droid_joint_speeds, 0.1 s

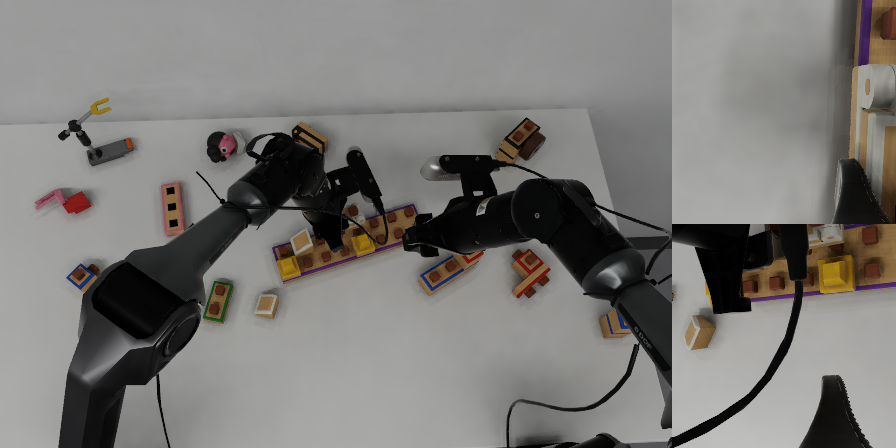R joints 16 82 -61 24 53 -3, 295 -140 179, 24 42 -88, 20 -90 -37, 47. L joints -34 129 -106 -9 59 41, 386 -21 57, 9 -24 -97, -96 -28 -2, 31. Camera 5 1 853, 43 -3 -90, -6 -100 1

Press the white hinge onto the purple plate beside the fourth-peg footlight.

[0.02, -0.25, 0.18, -0.06, -0.10, 0.72, 0.53, 0.00, 0.00, 0.00, 0.01, 0.00, 0.00, 0.80]
